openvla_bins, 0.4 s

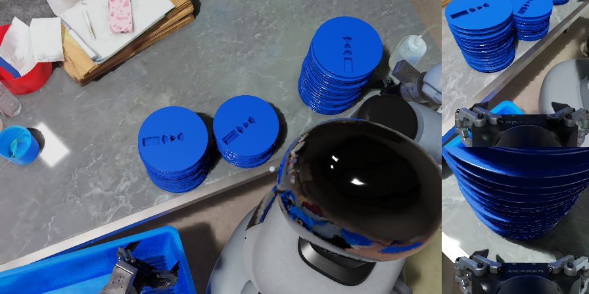R 417 -132 1414, -39 8 92, 50 -82 28, 103. L -145 246 1138, 28 -26 93, 90 42 -15, 103. Camera 1311, 0 -33 -94

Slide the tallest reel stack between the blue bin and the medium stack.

109 120 141 126 130 128 255 128 128 128 128 128 128 255
